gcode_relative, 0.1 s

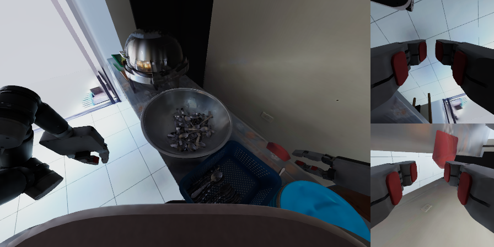R 389 -642 6, 66 46 -59, 49 34 80, 61. L 330 414 109, 7 10 -99, -21 97 9, 24. Base. Head 0 50. Camera 78 0 703, 63 0 -77, 0 -100 0

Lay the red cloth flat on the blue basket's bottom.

T1 G91 G1 X0.2 Y-0.9 Z-2.5 A0.0 B-0.2 C0.0 S60.9
T2 G91 G1 X0.7 Y0.0 Z-2.3 A0.0 B0.0 C0.0 S31.6
